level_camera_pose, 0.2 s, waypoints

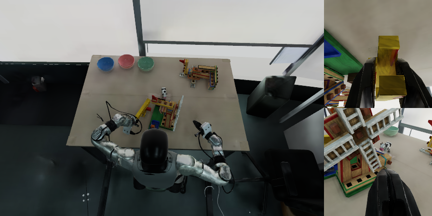R 214 970 436, -61 10 78, 78 -9 62, 0. L -151 1076 493, 22 87 43, -89 -1 46, 20. Camera 1139, 2 88 48, 100 -2 0
R553742359439510578578491562000 L462769373522587543411499546020

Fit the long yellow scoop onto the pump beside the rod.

R554742359 L463768374523587544411501546000
